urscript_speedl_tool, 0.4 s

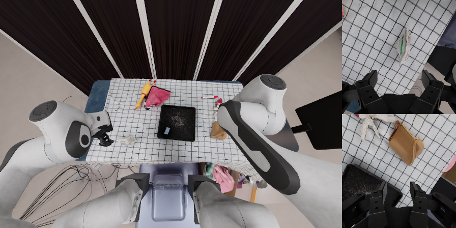R 287 582 204, -1 100 -1, 44 0 -90, 40. L -331 597 126, 3 100 1, 43 0 -90, 75. Camera 852, 0 92 38, 100 0 0

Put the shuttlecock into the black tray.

speedl(in_tool([0.108, -0.061, 0.068, 0.01, 0.00, -0.67]), a=5) # right
rq_move(135) # right
speedl(in_tool([0.003, 0.003, 0.002, -0.01, 0.00, -0.01]), a=5) # left
rq_move(30) # left
